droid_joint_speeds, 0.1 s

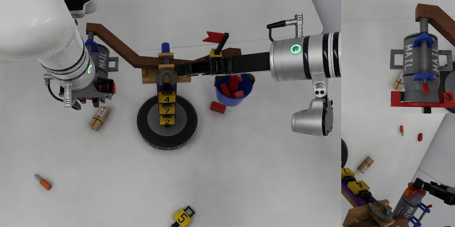R joints 27 77 -87 -94 104 68 -172, 397 -95 360, 33 81 -48, -41 58 70, 27. L joints -93 -76 144 77 92 81 114, 413 80 281, 26 2 -96, -6 -100 -4, 29. Camera 93 -28 799, 46 -5 -89, -11 -99 0

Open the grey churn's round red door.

[0.00, 0.00, 0.00, 0.00, 0.00, 0.00, 0.00, 0.60, 0.07, -0.13, 0.07, -0.08, 0.10, -0.12, 0.00, 0.55]
